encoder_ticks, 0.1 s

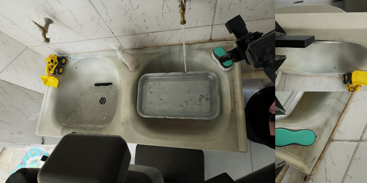R joints -58 -59 56 -88 -60 66 15, 538 -360 108, 38 21 -90, 49 -87 0, 81. L joints 98 50 19 -125 141 -14 -37, 135 427 28, 90 0 -44, 44 1 90, 35. Camera 145 -196 867, 27 30 -91, 8 -95 -29
1385,1375,2690,1045,1364,2803,2215,81,3159,2612,2269,630,3656,1885,1630,35

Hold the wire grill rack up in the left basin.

1386,1376,2690,1048,1364,2800,2216,82,3159,2612,2268,630,3656,1885,1631,34
